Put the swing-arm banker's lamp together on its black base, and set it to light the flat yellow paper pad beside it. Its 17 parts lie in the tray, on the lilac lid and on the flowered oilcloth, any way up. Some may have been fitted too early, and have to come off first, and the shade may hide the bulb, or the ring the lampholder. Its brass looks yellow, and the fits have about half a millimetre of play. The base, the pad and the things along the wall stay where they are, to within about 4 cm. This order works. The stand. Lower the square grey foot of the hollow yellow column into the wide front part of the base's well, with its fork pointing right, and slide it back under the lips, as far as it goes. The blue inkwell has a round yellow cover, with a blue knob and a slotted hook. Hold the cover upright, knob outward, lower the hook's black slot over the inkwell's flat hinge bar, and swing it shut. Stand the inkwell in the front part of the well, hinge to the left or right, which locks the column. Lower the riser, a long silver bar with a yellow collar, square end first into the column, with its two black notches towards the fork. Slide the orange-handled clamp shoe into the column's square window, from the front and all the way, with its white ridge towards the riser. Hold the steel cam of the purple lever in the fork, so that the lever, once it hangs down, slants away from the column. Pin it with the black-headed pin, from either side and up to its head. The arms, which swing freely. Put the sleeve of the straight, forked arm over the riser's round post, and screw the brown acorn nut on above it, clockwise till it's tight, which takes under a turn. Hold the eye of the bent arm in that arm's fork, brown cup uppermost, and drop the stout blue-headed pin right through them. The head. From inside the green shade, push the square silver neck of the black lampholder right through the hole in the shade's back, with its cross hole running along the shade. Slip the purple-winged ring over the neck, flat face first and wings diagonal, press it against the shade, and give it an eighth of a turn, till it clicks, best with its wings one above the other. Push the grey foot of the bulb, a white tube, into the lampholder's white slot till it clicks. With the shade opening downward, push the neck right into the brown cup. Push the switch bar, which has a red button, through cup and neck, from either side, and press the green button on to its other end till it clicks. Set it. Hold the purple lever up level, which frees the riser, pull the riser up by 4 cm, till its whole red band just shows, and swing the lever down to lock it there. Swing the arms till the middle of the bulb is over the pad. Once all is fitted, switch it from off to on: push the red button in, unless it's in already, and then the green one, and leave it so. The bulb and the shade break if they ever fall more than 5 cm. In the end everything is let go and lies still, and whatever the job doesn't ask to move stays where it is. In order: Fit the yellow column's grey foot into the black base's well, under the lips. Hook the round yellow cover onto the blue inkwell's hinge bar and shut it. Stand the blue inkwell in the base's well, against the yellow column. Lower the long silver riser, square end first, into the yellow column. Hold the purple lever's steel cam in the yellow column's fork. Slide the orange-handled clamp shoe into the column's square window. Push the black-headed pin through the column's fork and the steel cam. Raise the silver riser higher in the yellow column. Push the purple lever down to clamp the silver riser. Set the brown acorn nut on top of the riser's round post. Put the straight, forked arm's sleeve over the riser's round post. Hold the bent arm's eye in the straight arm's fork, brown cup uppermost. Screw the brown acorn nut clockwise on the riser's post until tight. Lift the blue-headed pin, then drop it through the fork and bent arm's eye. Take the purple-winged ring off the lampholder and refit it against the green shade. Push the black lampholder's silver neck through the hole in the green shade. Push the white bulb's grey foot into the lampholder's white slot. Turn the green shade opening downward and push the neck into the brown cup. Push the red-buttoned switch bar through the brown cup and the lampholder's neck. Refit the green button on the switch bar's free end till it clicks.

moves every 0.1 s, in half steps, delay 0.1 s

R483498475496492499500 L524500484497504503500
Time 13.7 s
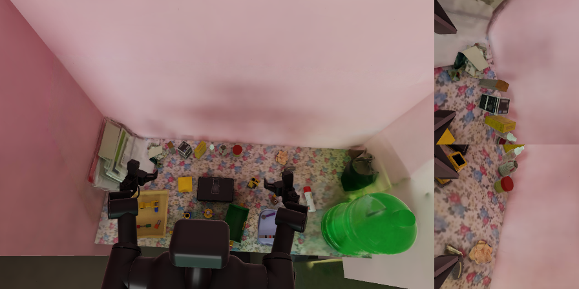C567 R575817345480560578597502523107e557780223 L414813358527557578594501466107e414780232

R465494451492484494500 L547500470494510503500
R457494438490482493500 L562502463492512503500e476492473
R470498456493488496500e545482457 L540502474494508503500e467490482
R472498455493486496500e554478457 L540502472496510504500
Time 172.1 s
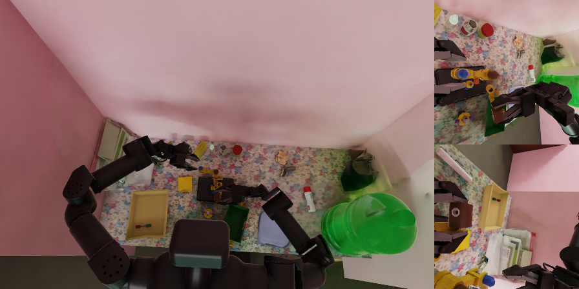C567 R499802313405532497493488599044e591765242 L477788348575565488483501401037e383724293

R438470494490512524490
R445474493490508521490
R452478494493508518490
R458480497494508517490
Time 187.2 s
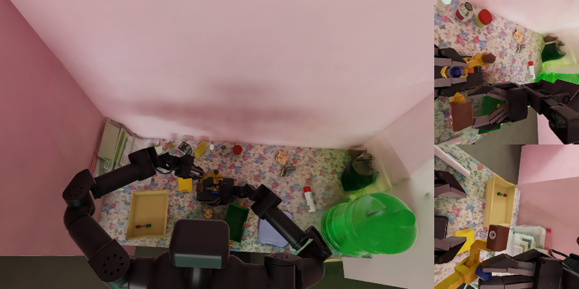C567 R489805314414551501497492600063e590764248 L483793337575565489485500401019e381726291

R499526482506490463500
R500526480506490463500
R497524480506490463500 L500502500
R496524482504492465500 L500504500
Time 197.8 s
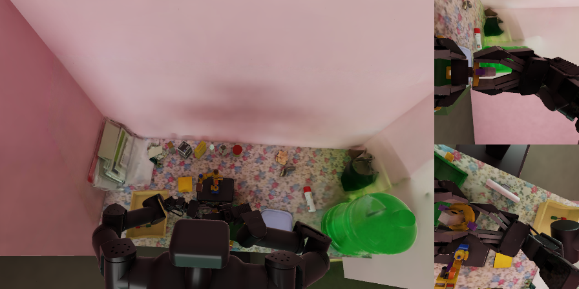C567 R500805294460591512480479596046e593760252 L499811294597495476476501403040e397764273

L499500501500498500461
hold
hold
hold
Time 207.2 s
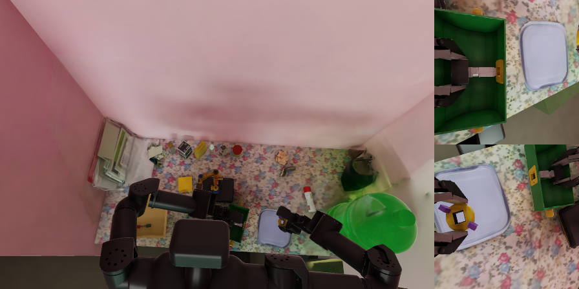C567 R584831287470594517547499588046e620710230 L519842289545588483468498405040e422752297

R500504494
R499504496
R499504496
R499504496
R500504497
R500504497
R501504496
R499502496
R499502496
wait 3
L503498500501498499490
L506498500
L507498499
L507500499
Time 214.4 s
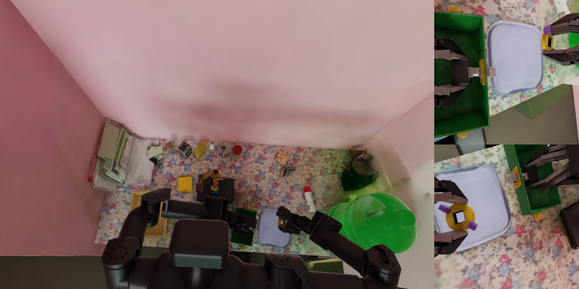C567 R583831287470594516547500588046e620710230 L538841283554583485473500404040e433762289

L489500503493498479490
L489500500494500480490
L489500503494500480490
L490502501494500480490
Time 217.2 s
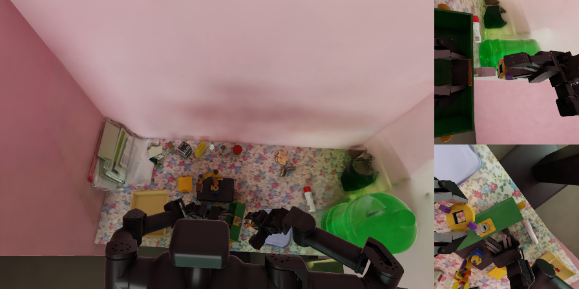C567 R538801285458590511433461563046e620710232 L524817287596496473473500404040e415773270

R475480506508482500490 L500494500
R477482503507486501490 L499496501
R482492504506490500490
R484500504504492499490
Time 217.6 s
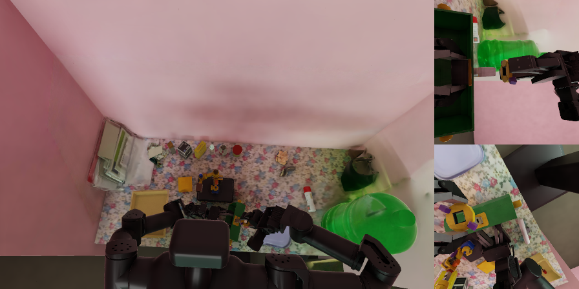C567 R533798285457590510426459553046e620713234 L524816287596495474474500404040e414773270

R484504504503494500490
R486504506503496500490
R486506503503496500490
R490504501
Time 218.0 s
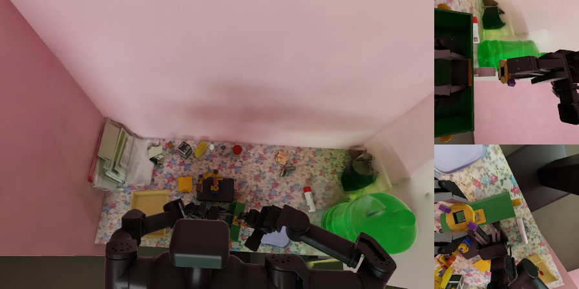C567 R530798286457590510423458548046e620717236 L523816287596495474474501403040e414773270

R497502500
hold
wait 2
R499504501
R499508501
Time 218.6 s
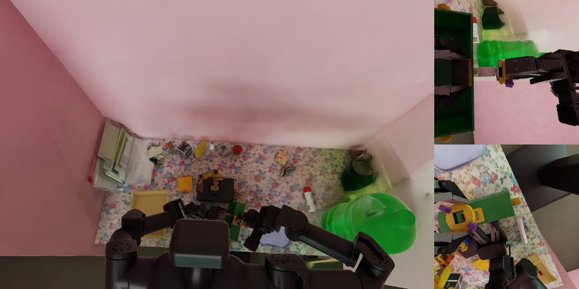C567 R529799286457590510423458548046e619719236 L523816287596495474474501403040e414773270

R497508500499500499490
R496508501
R494508500
R496508501499500499490
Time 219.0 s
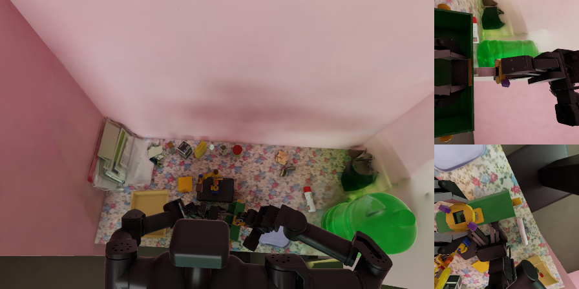C567 R529801286458590510423459548046e619720237 L523816287596495474474501403040e414773270

R497508500
R496506501
R496506501
R496506501
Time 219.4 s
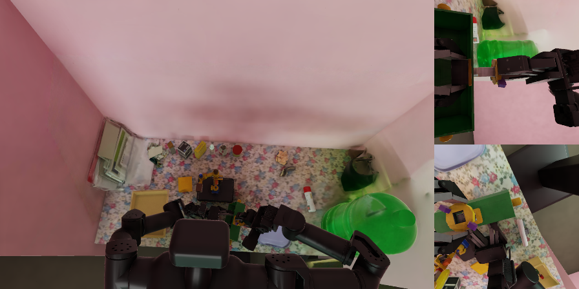C567 R528802286459591509422460548046e619722238 L523816287596495474474501403040e414773270

R494510500
R494512500
R494512500
R496512501
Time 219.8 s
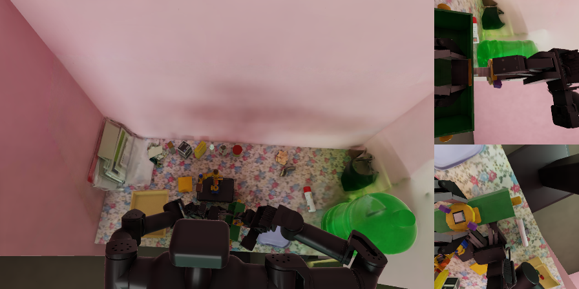C567 R527804286458591509422460548046e618724238 L523816287596495474474501403040e414773270

R494512500
R494510500
R494512500
R494514500
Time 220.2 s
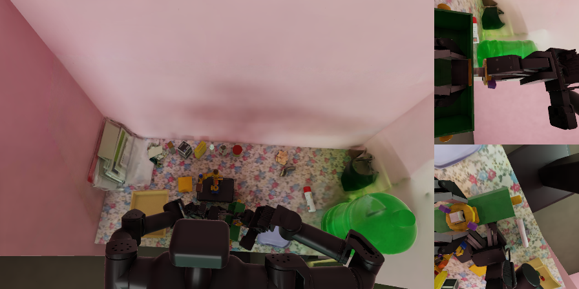C567 R526806286459591509422460548046e617726239 L523816287596495474474501403040e414773270

R494512500
R494512500
R494512500
R496510501
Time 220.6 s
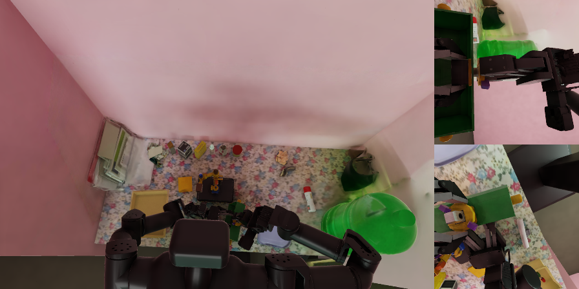C567 R525809287459591509422460548046e617729240 L523816287596495474474501403040e414773270

R496510501
R494510500
R497506500
R499504499
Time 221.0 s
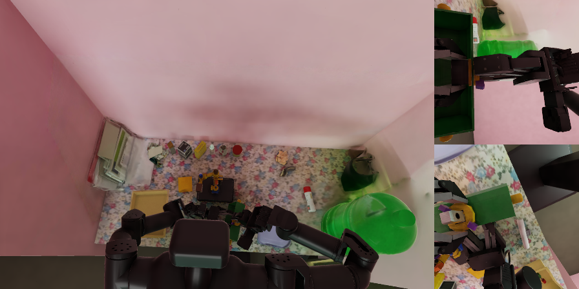C567 R524810287459591509422460548046e616730240 L523816287596495474474501403040e414773270

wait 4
R500500500
hold
hold
hold
R500500500496512501490
R500500500489524503490
R500500497486528503490
R501500499489528503490
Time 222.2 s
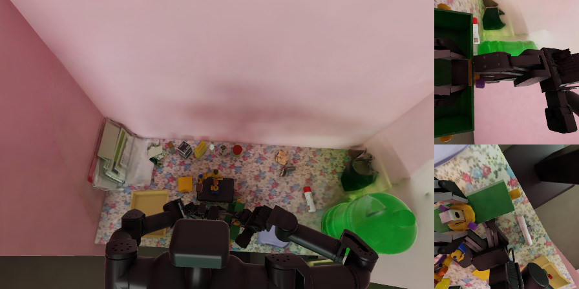C567 R524810287459591509430462561046e616731240 L523816287597496474474500403040e414773270

R501500499489528503490
R501500499486528503490
R501498499486528503490
R500500500489528503490
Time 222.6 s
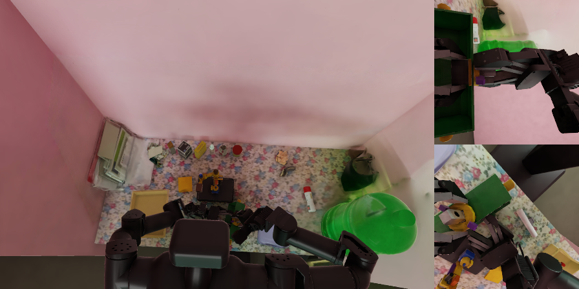C567 R525810287459591509445467577046e616731239 L523816287596495474474501403040e414773270

R500500500489528503490
R499500499487528504490
R499500499487528504490
R500500500487528501490
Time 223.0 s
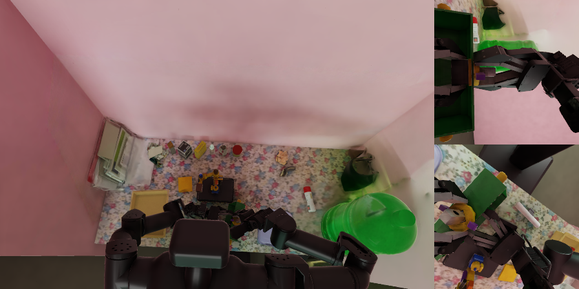C567 R525810287458590510463473589046e616732238 L523816287596495474474500403040e414773270

R500498500487528501490
R500498500487528504490
R500500500494516503490
hold
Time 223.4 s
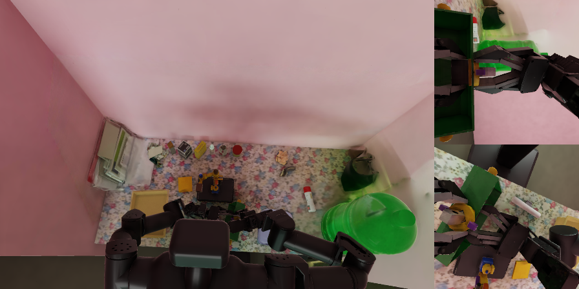C567 R525810287459590510479480596046e615734238 L523816287596495474474501403040e414773270

hold
hold
hold
R499500501500500500514
R499500501500500500509
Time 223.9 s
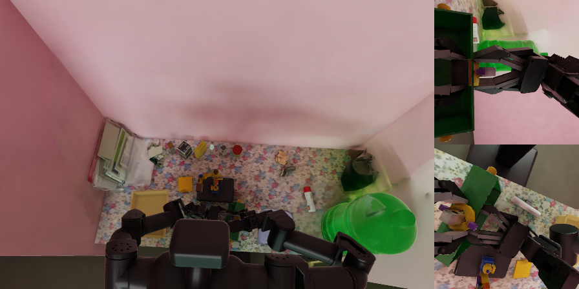C567 R525810287459590510479480596046e615733238 L523816287596495474474501403040e414773270

R507484499500502500507
R516468496 L500506503
R513472501493514501500 L500508503
R506488503489528503500 L499508501
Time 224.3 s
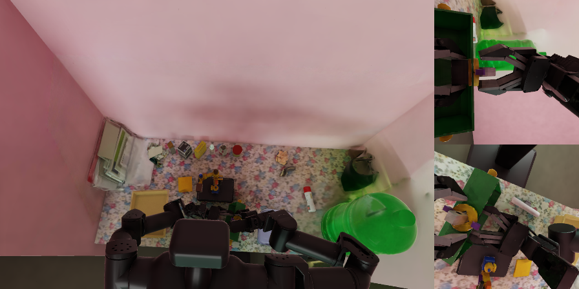C567 R527807286459591509484483597054e616732238 L524815287596494474474501404040e414773270

R497494503489532503500 L499506501
R493496499487530504500 L499506501
R493498501487530504500 L499506501
R494498503487530504500 L499506501
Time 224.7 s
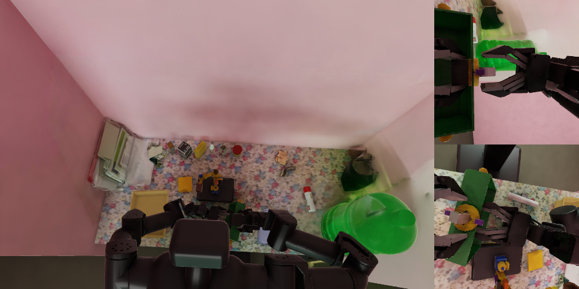C567 R527807286459591509504492600054e615734238 L524815287596494474474501404040e414773270

R493498501487532504500 L497506500
R494498503487532504500 L497506500
R494496503493518504500 L497504500
R496496504 L497504500
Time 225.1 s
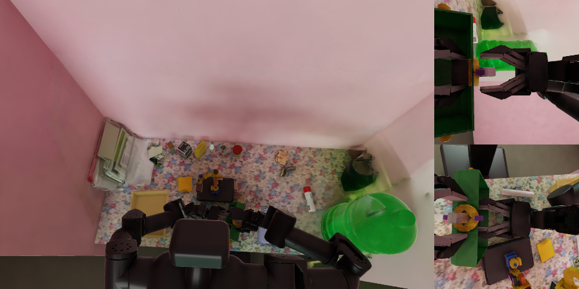C567 R526807286459591510526502596054e612741237 L524815287596495474474501404040e414773270

R500498503500500500460 L497504500
R499498501500500500460 L497504500
R499498501500500500460 L497504500
R500498503500500500476
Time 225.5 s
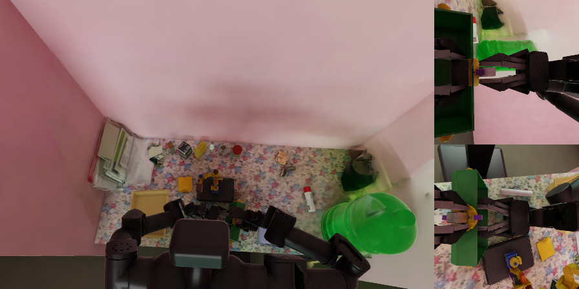C567 R526807286459591510526502596020e611742237 L524815287596495474474501403040e414773270

R499498501500500500484e504492504
R499498501501500501484
R500496500501498501484
R500498500
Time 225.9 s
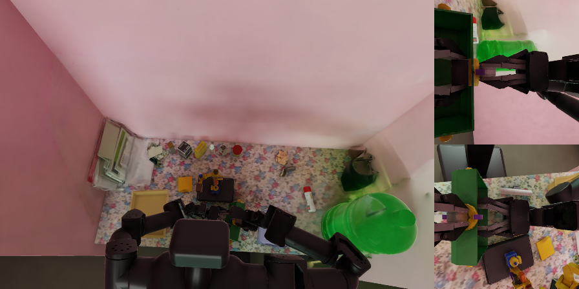C567 R526807286459591510526501596016e612741237 L524815287596495474474501403040e414773270

hold
hold
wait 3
L500502500500500500514
R500498500 L500500500500502500512
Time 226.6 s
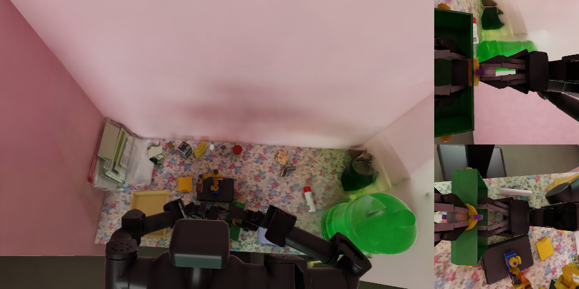C567 R526807286459591510526501597016e612741237 L524815287596495474474501403040e413773270

L470502507501500501511
L443502517
L431502521500494508500
L438496517501488516500
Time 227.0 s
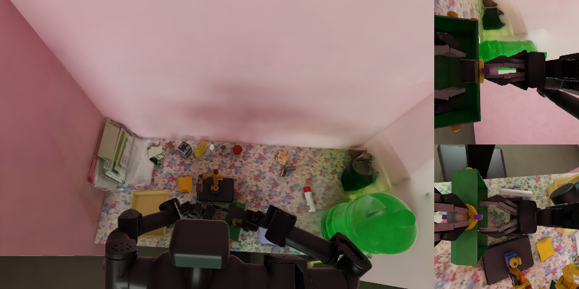C567 R526807286459591509526502597016e612741237 L517816288597496474474501403051e409771270

L453488507504484524500
L466484500506480531500
R501470493503496508490e525446491 L476478496504482530492
R504440484504490518490e545388480 L477478494504484527492
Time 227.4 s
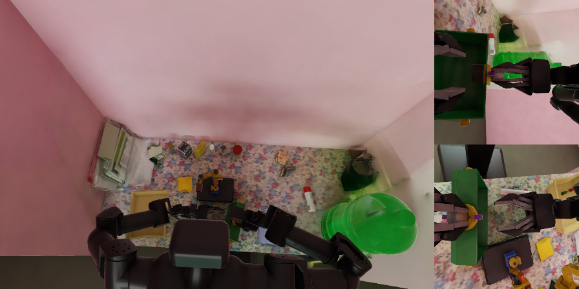C567 R525804285455589509524502597016e614735236 L508814290598518489489499401049e390761270

R517446489506492514490 L483482497503488520494
R520492483504492516490 L480484494503488523500
R514522475503488523490 L479488493504482530500
R523560469499490518490 L479488487504484530500
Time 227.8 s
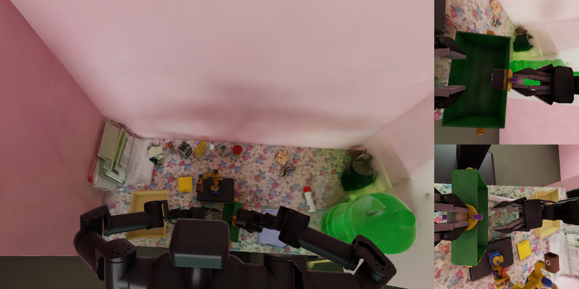C567 R525797284442581511517499598016e619719233 L505813289594533499499500400044e381754269

R520578469499492516490 L482492484503488525500e476466507
R513574473499494513490 L483496489501490521500e486474509
R506542480497498506490 L479510479503492528500
R500516492 L473524468503490534500
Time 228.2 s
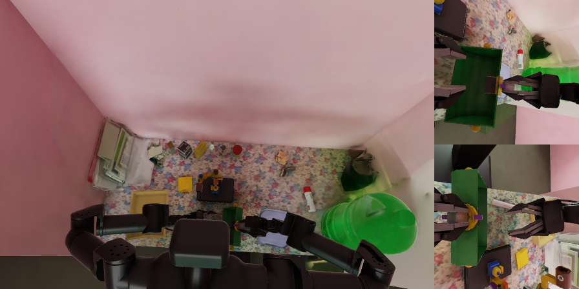C567 R529809280434575508511500599016e620717231 L501813287585551509508503400044e377748270

R499502499 L476534453501494533500
L476542448500498531500
L486532458499500524500
L483534458500502525500
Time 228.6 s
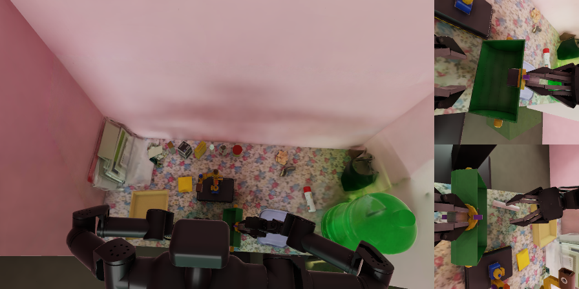C567 R529810279434575508512500599016e620718231 L494822278569571513511507401044e379750270

L474542455501500533500
L484528462499502521500
L483518472501506521500
L462524479507506533500
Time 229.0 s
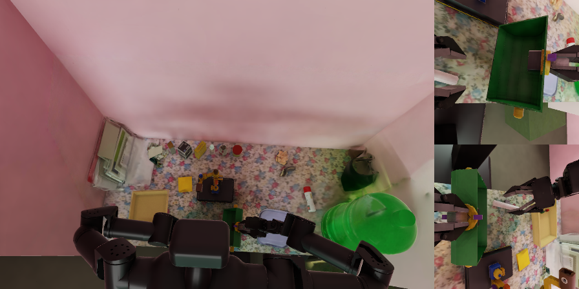C567 R529810279434575508512500599016e620718231 L488829272553584514509511401044e384754272

L460516483509510534500
L459510487510514533500
L456504499513514533500
L456500501511516531500e542512528
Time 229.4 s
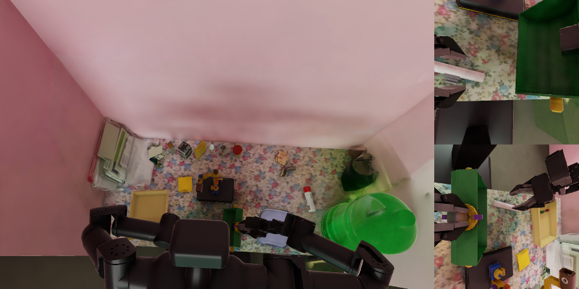C567 R529810279434575508512500599016e620718231 L479832270534593517498519402044e389758274

L479496501506510517500e530498532
L479498513509508517500
L470500510509510520500
L476500501506510517500e533490538
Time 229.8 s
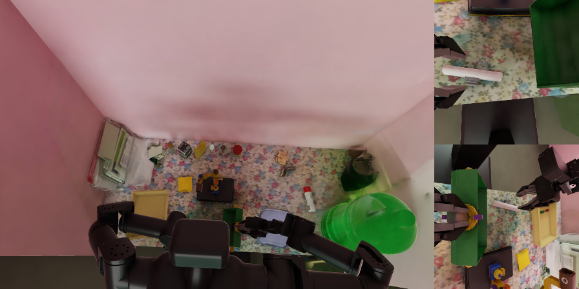C567 R529810279434575508512500599016e620718231 L471832270518596521486523404044e395759279

L483500509504506513500e526484540
L487504516506504511500
L489508509506504508500
L489510503503506508500
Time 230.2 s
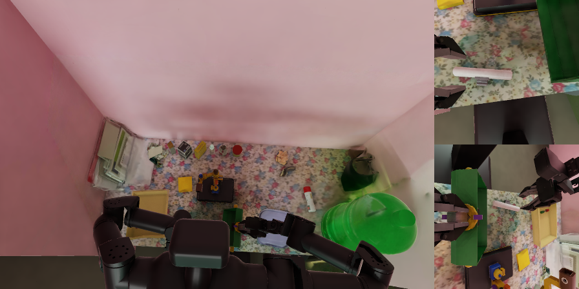C567 R529810279434575508512500599016e620718231 L468832272512597523481525405044e399758283

L489508503501506507500e516482530
L489508509504504507500e518480532
L489508511504504507500
L493506507503504506500
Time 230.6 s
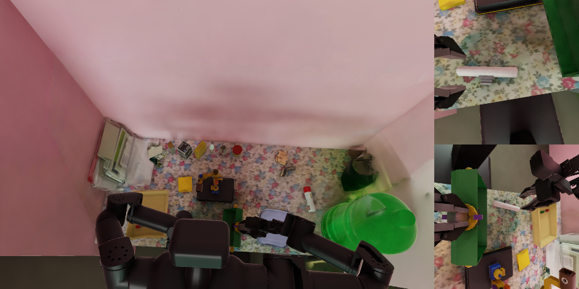C567 R529810279434575508512500599016e620718231 L466835272507597525477526406044e402756287

hold
Le509488514
Le506488514
L499498504
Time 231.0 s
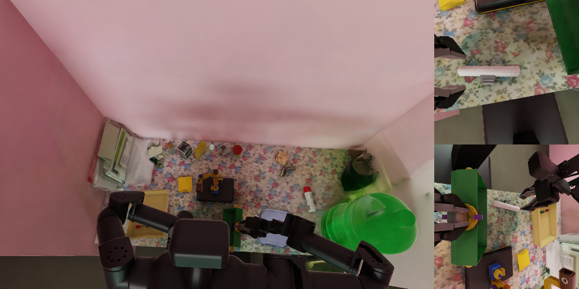C567 R529810279434575508512500599016e620718231 L465835272507597525475526407044e403755289

hold
hold
hold
L501522504
L504538510
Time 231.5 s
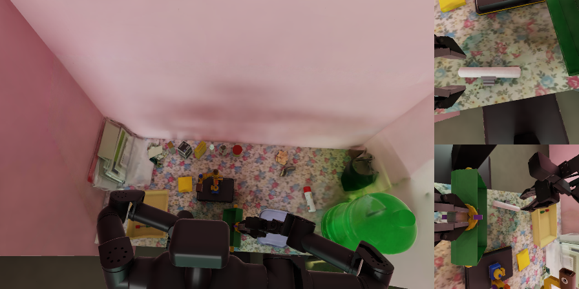C567 R529810279434575508512500599016e620718231 L466836273507596525475526407044e404754290

L503540508e520482525
L501526507e523476531
L499520513
L500520511
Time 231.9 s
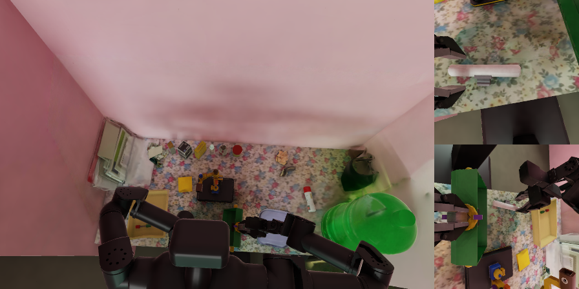C567 R529810279434575508512500599016e620718231 L466842274507597525476526406044e407752293

L500520506
L500516506e518486518
L501514504e520484520
L500512511
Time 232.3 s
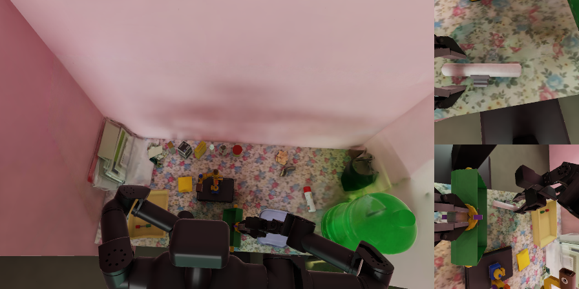C567 R529810279434575508512500599016e620718231 L466846275507597525476526406044e409751295

L501514507
L501512504
L501506501500498500460
L500502500499498501460
